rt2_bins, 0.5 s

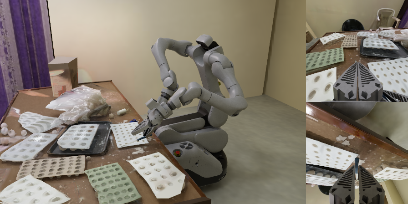R 513 268 76, 58 28 -76, -43 90 1, 13. L 607 341 137, 80 -15 -59, -19 -98 -1, 0. Camera 958 1629 802, -32 -88 -34, -94 34 0

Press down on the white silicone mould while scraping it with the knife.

0 163 152 113 129 126 132 255 115 167 137 127 124 142 255
